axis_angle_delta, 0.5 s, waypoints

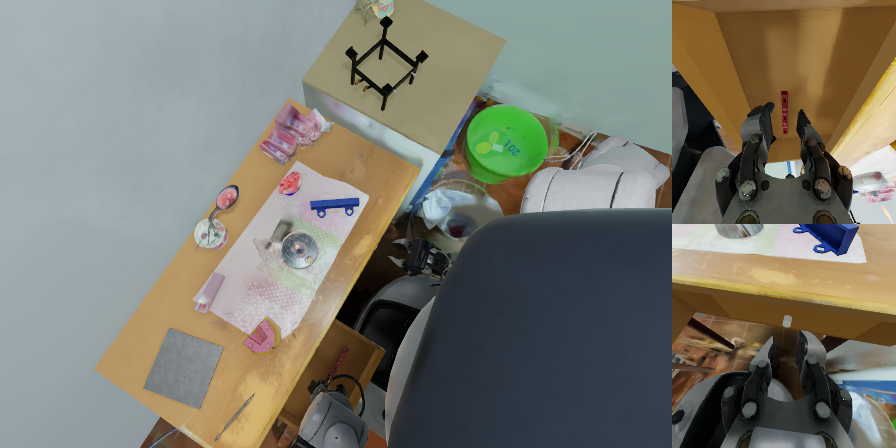R 158 -208 56, 92 10 -38, 11 -99 0, 29. L 170 165 67, 9 -1 -100, 99 -12 9, 29. Camera 228 -7 972, 10 -22 -97, -90 -43 0

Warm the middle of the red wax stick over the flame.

right position: 0.0 0.0 0.0; rotation: 0.15 -0.69 0.70 0.4; gripper: 3.0
left position: 0.1 -0.3 -0.1; rotation: 0.09 0.87 -0.48 0.3; gripper: 3.0
